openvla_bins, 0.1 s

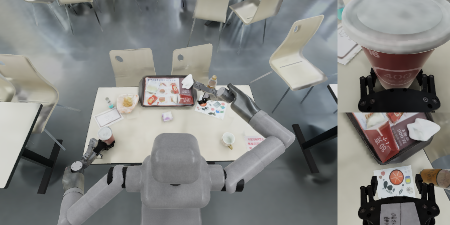R 216 -105 1208, -34 -6 94, 45 -88 11, 69. L -399 181 1236, 48 -57 67, 86 45 -23, 69. Camera 1198, 1 -46 -89

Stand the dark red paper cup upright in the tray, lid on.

128 128 128 128 128 128 253 128 128 128 128 128 128 234
